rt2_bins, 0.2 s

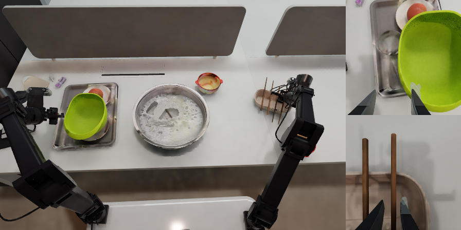R 558 -540 63, 49 -21 -85, -39 -92 0, 22. L 316 499 227, 57 0 -82, 1 -100 0, 43. Camera -97 24 915, 54 1 -84, 4 -100 2

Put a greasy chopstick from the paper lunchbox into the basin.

0 127 128 123 129 130 127 216 128 128 128 128 128 128 128
